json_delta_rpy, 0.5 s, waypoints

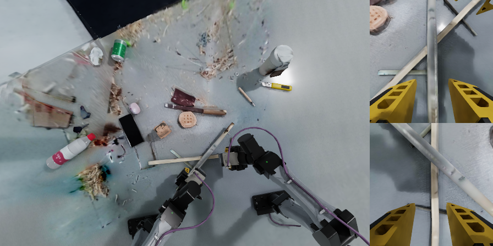R 247 -116 67, 1 47 -88, 100 -6 -3, 51. L 199 62 72, 37 -42 -83, -76 -65 0, 52. Camera 352 83 913, 11 -3 -99, -17 -98 1

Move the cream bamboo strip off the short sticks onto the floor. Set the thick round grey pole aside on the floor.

{"right": {"position": {"x": 8.1, "y": 13.9, "z": -44.9}, "rotation": {"roll": 0.3, "pitch": -1.8, "yaw": -1.4}}, "left": {"position": {"x": 11.9, "y": -14.6, "z": -45.2}, "rotation": {"roll": -1.4, "pitch": -0.9, "yaw": 0.1}}}
